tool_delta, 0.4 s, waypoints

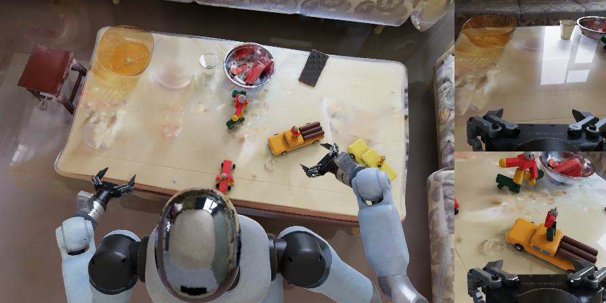R 305 1164 375, -38 75 55, 71 -15 69, 103. L -374 1158 310, 21 58 79, 97 -1 -25, 103. Camera 1298, 0 95 31, 100 0 0

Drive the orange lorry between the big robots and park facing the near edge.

R505557524525483460500
